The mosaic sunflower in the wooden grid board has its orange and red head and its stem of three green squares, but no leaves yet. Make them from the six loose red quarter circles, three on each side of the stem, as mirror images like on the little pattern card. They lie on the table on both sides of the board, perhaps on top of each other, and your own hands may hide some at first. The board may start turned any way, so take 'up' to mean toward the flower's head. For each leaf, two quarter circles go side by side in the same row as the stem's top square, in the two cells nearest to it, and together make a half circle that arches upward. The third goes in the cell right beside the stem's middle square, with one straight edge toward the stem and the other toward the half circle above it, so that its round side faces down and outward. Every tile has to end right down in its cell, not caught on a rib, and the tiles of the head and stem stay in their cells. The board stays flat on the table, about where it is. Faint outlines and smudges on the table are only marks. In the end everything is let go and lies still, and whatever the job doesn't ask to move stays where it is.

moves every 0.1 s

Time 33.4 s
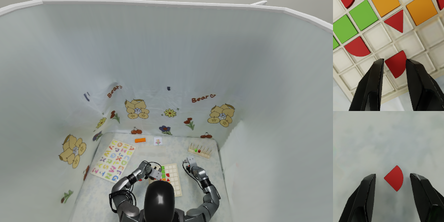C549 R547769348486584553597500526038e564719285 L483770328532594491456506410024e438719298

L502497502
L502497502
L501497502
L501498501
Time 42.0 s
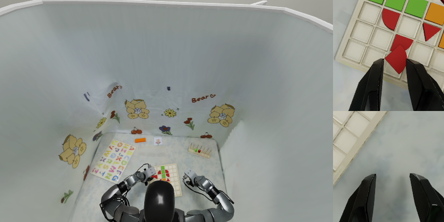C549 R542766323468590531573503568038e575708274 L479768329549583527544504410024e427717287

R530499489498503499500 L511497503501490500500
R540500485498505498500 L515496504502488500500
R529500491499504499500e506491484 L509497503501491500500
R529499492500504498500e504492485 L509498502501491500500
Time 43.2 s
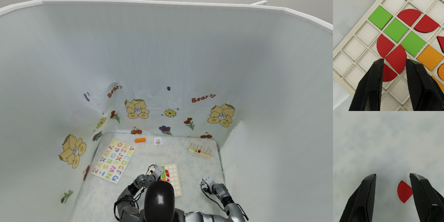C549 R571767312475592530580502559038e579697261 L491767331535583544572507431024e443732288

R518501494498503497500 L503499501500495500500e503500502
R518501494498504497500 L503499501501494500500e501499502
R519502493498504497500 L506499499500495499500
R517502492498503497500 L505500499500495500500
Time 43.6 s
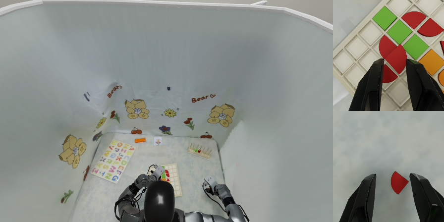C549 R575767310477593530582501557038e579696260 L491767332530583547576509436024e444732289

R516501494498503497500 L506499499500496499500
R513504494498503498500 L504503499
R510507495498502498500 L502505500
R508508495 L502506501e496497501
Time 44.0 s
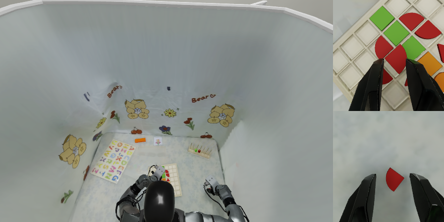C549 R577768310479593530583501556038e579697260 L492768332529583548579508439024e446734288

R507506494498501498500 L502504500e496497502
R507504494498502498500 L501502499
R506502495 L502500499
R506502494
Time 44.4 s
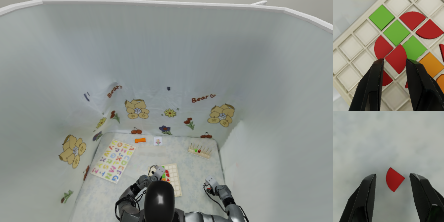C549 R577769310479593530583500556038e579698260 L492769332529583548579508439024e445733289

R507502494
R506502494
R505501496
R504501497
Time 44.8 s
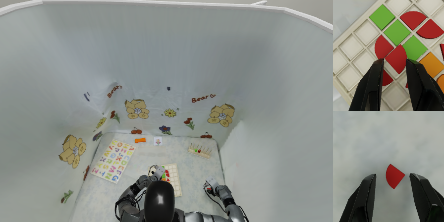C549 R578769309480594529583500556038e579698260 L492769332529583549579508439024e445733289

R503501498
R502500499
hold
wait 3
L498503496
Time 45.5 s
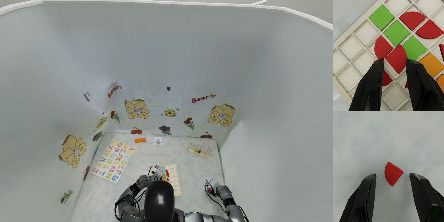C549 R578769309481594529583500555038e579698260 L492769332529582549579508439024e445733288

L495507493500499500500
L496506495
L498503499
L500501501501500501514
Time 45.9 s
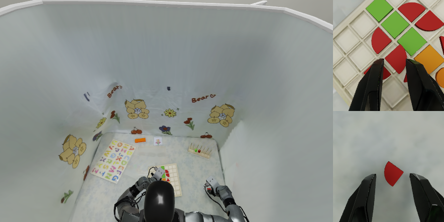C549 R578769309481594529583500555038e579698260 L492771330529583548579507439026e443733287

L500501500500500501508
L500501502
L500501504
L498501506
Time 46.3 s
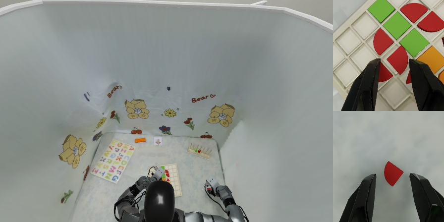C549 R578769309481594529583500555038e579698260 L491771331529583548579508439032e443733287

L496502506
R500503500 L494502506
R501506500 L492502506
R501509500 L495501504
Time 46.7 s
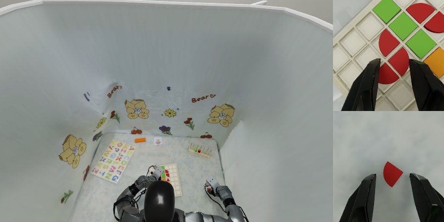C549 R579770309481594529584500555038e579698260 L490771332529583548579507439032e443732288

R500510500 L497500503
R499507500 L498500502
R499506499 L498497502
R499506499 L499494501
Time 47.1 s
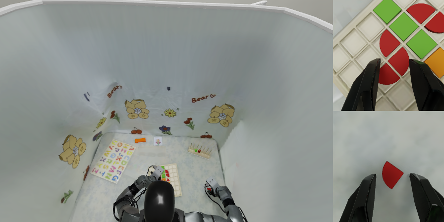C549 R579772309481594529584500555038e579700260 L490771332529583547579508439032e442732288

R499505500 L499494501
R499504501 L500492501501499499506
R499503501 L501491501501499499506
R498502500 L501493501
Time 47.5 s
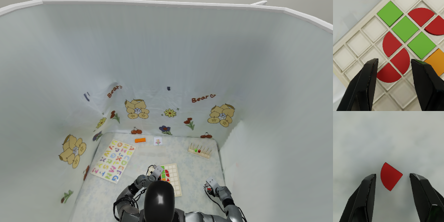C549 R579773309481594530584500555038e579701260 L489769332528583549579508439037e442732288

R498502499 L501497501
R498502499 L502498501
R498502498 L502498501
R498502499 L501498501
R498502499 L502498501
